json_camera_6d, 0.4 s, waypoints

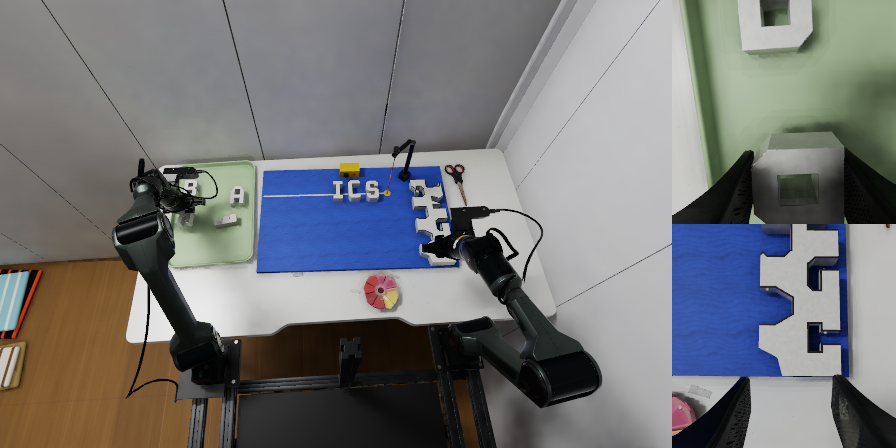R 286 51 974, -3 -2 100, 100 -6 3, 46. L -462 -45 1161, 0 25 97, 100 -4 1, 42. Camera 1057, 0 -47 -88
{"right": {"position": [0.286, 0.051, 0.974], "rotation": [-0.056, -0.998, -0.021, 0.998, -0.057, 0.030], "gripper": 0.046}, "left": {"position": [-0.462, -0.045, 1.161], "rotation": [-0.037, -0.967, 0.253, 0.999, -0.036, 0.009], "gripper": 0.042}}

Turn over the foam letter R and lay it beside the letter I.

{"right": {"position": [0.287, 0.050, 0.974], "rotation": [-0.056, -0.998, -0.020, 0.998, -0.057, 0.030], "gripper": 0.046}, "left": {"position": [-0.465, -0.050, 1.152], "rotation": [-0.034, -0.969, 0.244, 0.999, -0.030, 0.023], "gripper": 0.021}}
